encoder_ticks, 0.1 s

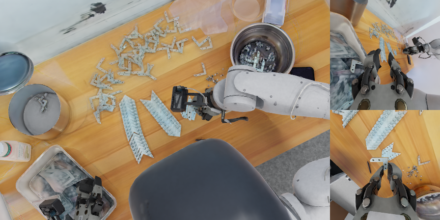R joints -51 -29 29 -117 -31 -4 61, 309 -166 81, 12 34 -93, 83 -54 -9, 10. L joints 137 -87 -102 -122 36 -35 -25, 248 192 151, 81 -52 -27, -20 -68 71, 19. Camera 172 14 1285, 14 -7 -99, -44 -90 0
1467,1720,2377,714,1691,2000,2743,10,3602,1055,882,656,2454,1654,1767,19

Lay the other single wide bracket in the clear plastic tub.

1463,1694,2390,724,1707,2009,2703,0,3535,1057,926,717,2431,1616,1778,20
